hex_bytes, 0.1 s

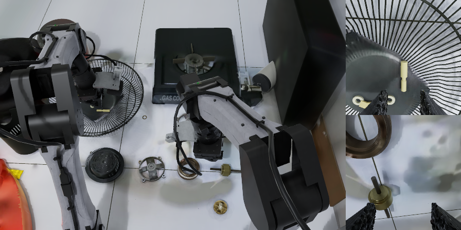R 107 704 364, 24 97 4, 16 -8 98, 55. L -219 714 529, 17 99 -1, -2 0 -100, 33. Camera 779, 0 83 56, 100 0 0

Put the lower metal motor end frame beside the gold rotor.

84884D7EC7FE85F8DA598800800800800800800A89
